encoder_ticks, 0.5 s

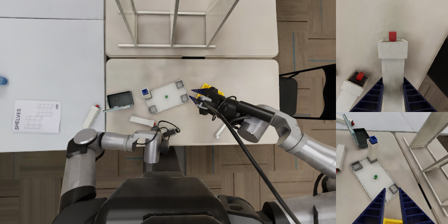R joints -84 -94 93 -126 -99 12 -127, 399 -137 263, 43 67 -61, 90 -31 30, 27. L joints -46 30 -74 -122 39 92 65, 173 25 38, 3 -11 -99, -94 -33 1, 34. Camera 299 0 849, 2 -4 -100, 0 -100 4
1098,978,3109,614,926,2180,604,27,1522,2395,1203,661,2496,3097,2789,34

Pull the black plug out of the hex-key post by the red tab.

982,1061,3080,653,787,2283,1009,28,1365,2515,1286,511,2575,3043,2953,0
